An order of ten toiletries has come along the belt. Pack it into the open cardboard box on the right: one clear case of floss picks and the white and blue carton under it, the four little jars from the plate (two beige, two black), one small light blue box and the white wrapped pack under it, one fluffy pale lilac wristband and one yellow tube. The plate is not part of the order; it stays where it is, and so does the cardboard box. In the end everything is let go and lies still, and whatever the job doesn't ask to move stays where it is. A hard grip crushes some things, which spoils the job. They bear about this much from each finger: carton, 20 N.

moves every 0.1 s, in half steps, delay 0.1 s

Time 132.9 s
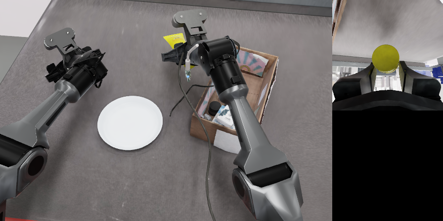C554 R507636398479564574403497475041 L419652402447557563423500436083

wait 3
R521490492498514500490
R540482484494528501490
R562474475492540501490
R575466466492544501490
R583466465492544501490
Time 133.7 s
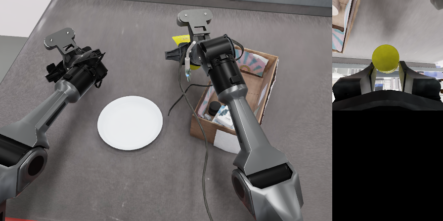C554 R513635396490566575401497489041 L419652402447557563423500436083

R587474465492544501490
R593490466490542499490
R599504467490542499490
R604514471490538497490
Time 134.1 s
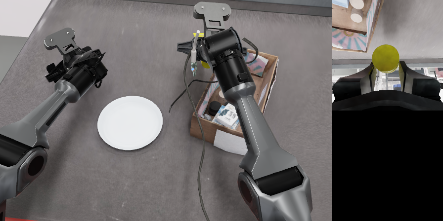C554 R524629391505568573401496510041 L419652402447557563423500436083

R604520475492534497490
R591540482493524495490
R575556490497516494490
R556572496499508494490
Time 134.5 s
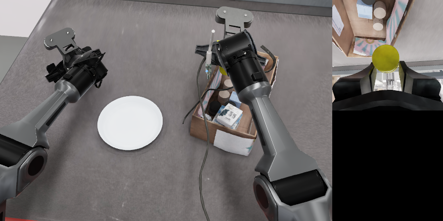C554 R537633388515571569403497525041 L419652402447557563423500436083

R540582498499506494490
R530584499500504496490
R524584499498504496490
R522556500497504494490
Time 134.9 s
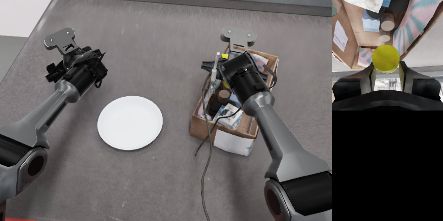C554 R541646387516570569404496527041 L419652402447557563423500436083

R524554497497504494490
R523568493493504493490
R523574493491504493490
R523574492489506491490
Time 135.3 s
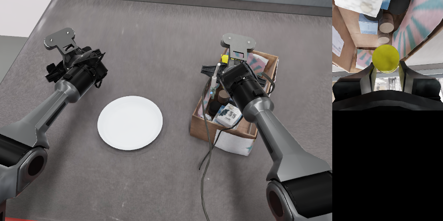C554 R541648388515567573404494526041 L419652402447557563423500436083

R523578488485506492490
R523582486483506492490
R522586484483504492490
R522588484481504490490
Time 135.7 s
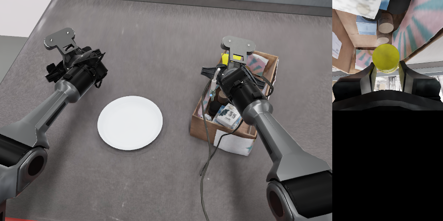C554 R541650389515565575404492526041 L419652402447557563423500436083

R522590484481504490490
R522592482479506490490
R522596482479506490490
R522594482479506490490
